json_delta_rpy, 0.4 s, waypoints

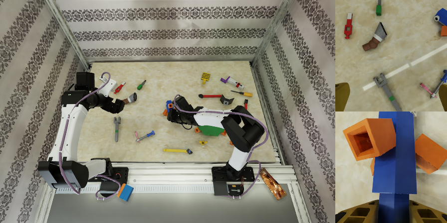R 297 -17 52, 39 44 -81, 1 -88 -48, 26. L 286 263 248, 49 -27 -83, -48 -88 0, 93. Camera -173 -11 966, 49 2 -87, 0 -100 -2

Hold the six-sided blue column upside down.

{"right": {"position": {"x": -1.2, "y": -0.4, "z": 26.7}, "rotation": {"roll": 0.6, "pitch": -0.7, "yaw": 0.0}, "grip": 0.00}, "left": {"position": {"x": 0.0, "y": -0.2, "z": 0.0}, "rotation": {"roll": -0.1, "pitch": 0.0, "yaw": 0.0}}}
